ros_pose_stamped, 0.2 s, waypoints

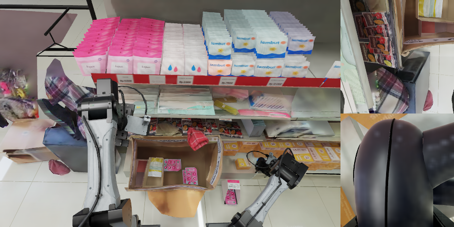R 379 -560 154, 47 -1 -88, -46 -86 -23, 48. L 312 213 735, 41 -9 -91, -90 13 -42, 98. Camera -59 73 1268, 63 -3 -77, -3 -100 2
right_pose: {position: {x: 0.3793, y: -0.5602, z: 0.1540}, orientation: {x: -0.935, y: 0.259, z: -0.235, w: 0.057}}
right_gripper: {position: 0.0480}
left_pose: {position: {x: 0.3124, y: 0.2129, z: 0.7350}, orientation: {x: -0.637, y: 0.740, z: -0.174, w: 0.129}}
left_gripper: {position: 0.0980}

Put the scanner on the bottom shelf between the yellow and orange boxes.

right_pose: {position: {x: 0.3834, y: -0.5638, z: 0.1551}, orientation: {x: -0.936, y: 0.251, z: -0.242, w: 0.047}}
right_gripper: {position: 0.0640}
left_pose: {position: {x: 0.3124, y: 0.2129, z: 0.7352}, orientation: {x: -0.636, y: 0.741, z: -0.174, w: 0.129}}
left_gripper: {position: 0.0982}
